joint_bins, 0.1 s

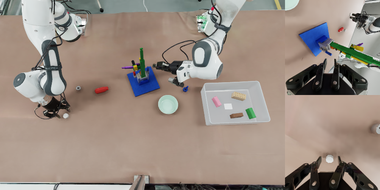R joints 43 38 -39 -118 65 148 101, 618 -468 25, 20 15 -97, -60 80 0, 61. L joints -32 19 3 -126 -75 116 30, 374 97 160, -37 -78 -50, 14 -58 80, 28. Camera 871 50 1022, -35 -4 -94, 0 100 -4

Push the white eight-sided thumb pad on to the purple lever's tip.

128 128 128 128 128 128 128 181 128 128 128 128 128 128 128 84
